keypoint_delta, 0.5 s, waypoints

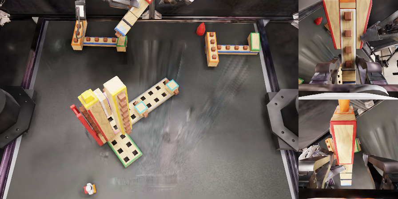R 14 462 525, -39 83 40, 75 54 -38, 54. L -38 498 516, 86 45 -24, 24 -77 -59, 31. Camera 729, 0 91 41, 100 0 0

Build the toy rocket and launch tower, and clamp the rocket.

R503490496496496502502502498 L501501499493524515508476478
